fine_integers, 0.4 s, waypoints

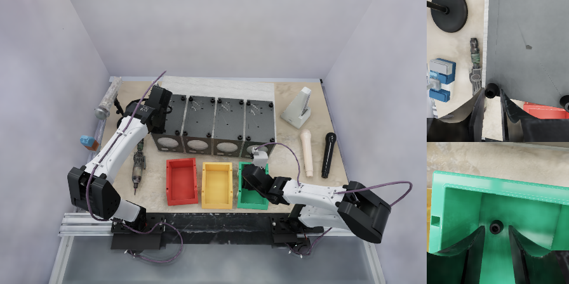R 183 -128 26, 65 20 -73, 10 -98 -17, 31. L 327 246 205, 55 22 -81, 0 -97 -26, 17. Camera -143 22 970, 47 -1 -88, 0 -100 1
18291,-12780,2586,-27513,-468,-10396,3122,32686,24613,20458,-27667,1129,-8246,1671

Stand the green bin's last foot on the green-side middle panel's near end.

18334,-12879,2564,-27508,-597,-10502,1134,32585,24700,20576,-27620,1095,-8271,3128
